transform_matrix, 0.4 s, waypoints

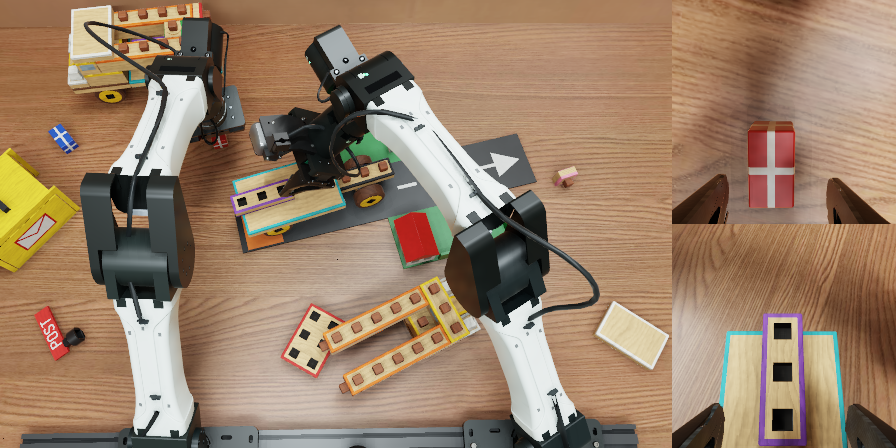R 383 109 146, -21 67 -71, 96 30 0, 61. L 519 230 49, 27 6 -96, 24 -97 1, 49. Camera 31 40 899, 34 -1 -94, -2 -100 0
right matrix: -0.212 0.955 -0.205 0.383 0.677 0.295 0.674 0.109 0.705 0.004 -0.709 0.146; gripper: 0.061
left matrix: 0.932 0.239 0.272 0.519 0.233 -0.971 0.057 0.230 0.278 0.010 -0.961 0.049; gripper: 0.049

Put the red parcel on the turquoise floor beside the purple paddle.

right matrix: -0.209 0.956 -0.205 0.382 0.682 0.293 0.671 0.109 0.701 0.001 -0.713 0.145; gripper: 0.062
left matrix: 0.934 0.246 0.258 0.519 0.238 -0.969 0.061 0.232 0.265 0.005 -0.964 0.027
